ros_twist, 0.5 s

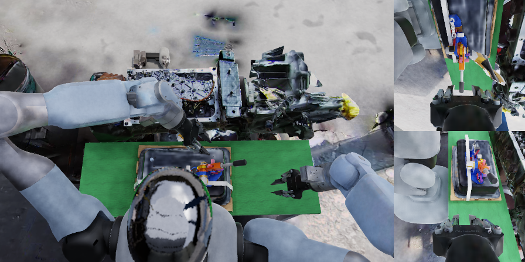R 199 -298 710, 2 45 -89, 100 3 4, 26. L 301 -68 799, -16 -57 -80, 99 -7 -14, 45. Camera -28 -38 1726, 38 1 -92, 6 -100 1

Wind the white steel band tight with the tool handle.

right_twist: {linear: {x: 0.000, y: 0.000, z: 0.000}, angular: {x: 0.00, y: 0.00, z: 0.00}}
right_gripper: {position: 0.026}
left_twist: {linear: {x: 0.008, y: 0.066, z: 0.004}, angular: {x: 0.00, y: 0.00, z: 0.00}}
left_gripper: {position: 0.045}
